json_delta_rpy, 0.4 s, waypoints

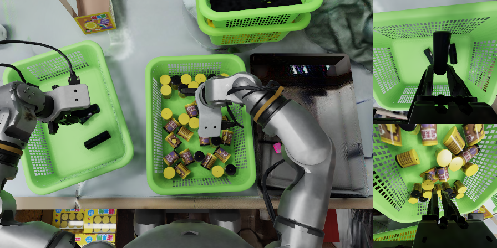R 341 -34 89, 23 14 -96, -5 99 13, 8. L 291 269 114, 7 -20 -98, -96 -28 -1, 23. Camera 145 9 708, 21 -1 -98, 0 -100 1

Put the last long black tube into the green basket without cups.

{"right": {"position": {"x": 13.9, "y": 25.4, "z": -21.1}, "rotation": {"roll": 2.4, "pitch": -1.8, "yaw": -2.0}, "grip": 0.08}, "left": {"position": {"x": -22.5, "y": 47.8, "z": -32.9}, "rotation": {"roll": 1.2, "pitch": 1.3, "yaw": -0.7}, "grip": 0.00}}
